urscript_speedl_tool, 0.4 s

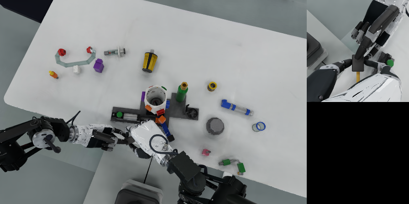R -93 682 65, -63 78 0, -35 -28 89, 20, tips -1 106 196, -2 160 204, -11 117 143, -31 122 144, -48 129 144. L -97 683 66, 99 -2 -17, 8 92 39, 22, tips 26 104 197, 28 158 206, 31 119 145, 50 121 142, 66 128 140. Camera 760, -2 96 27, 100 2 0

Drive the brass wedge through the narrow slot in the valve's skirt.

speedl(in_tool([0.000, 0.000, 0.001, 0.01, 0.00, -0.01]), a=5) # right
rq_move(255) # right
set_thumb([0.000, 0.000, 0.000]) # right
set_index([0.000, 0.000, 0.000]) # right
set_middle([0.000, 0.000, 0.000]) # right
set_ring([0.000, 0.000, 0.000]) # right
set_little([0.000, 0.000, 0.000]) # right
speedl(in_tool([0.001, 0.001, -0.002, 0.00, 0.01, 0.00]), a=5) # left
rq_move(187) # left
set_thumb([0.000, 0.000, 0.000]) # left
set_index([0.000, 0.000, 0.000]) # left
set_middle([0.000, 0.000, 0.000]) # left
set_ring([0.000, 0.000, 0.000]) # left
set_little([0.000, 0.000, 0.000]) # left
